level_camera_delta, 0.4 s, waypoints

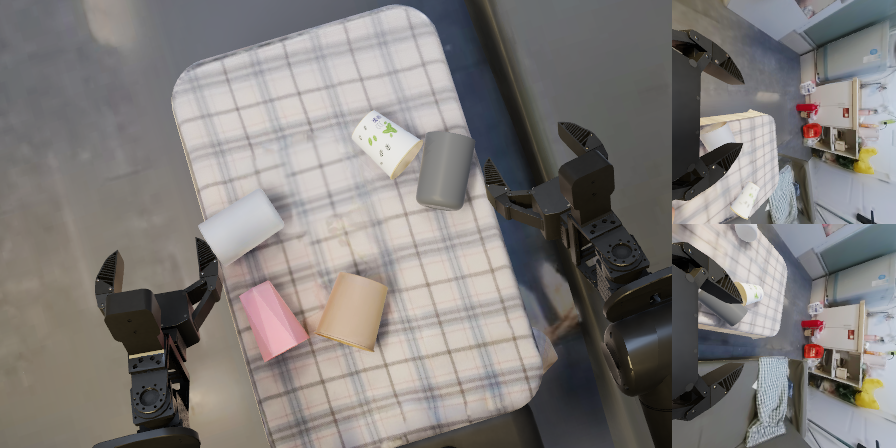R 231 994 193, -35 57 75, 90 -3 44, 94. L -220 982 63, -14 54 83, 99 0 16, 94. Camera 1169, 0 100 9, 100 0 0

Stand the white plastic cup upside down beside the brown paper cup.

L514514505488511507500
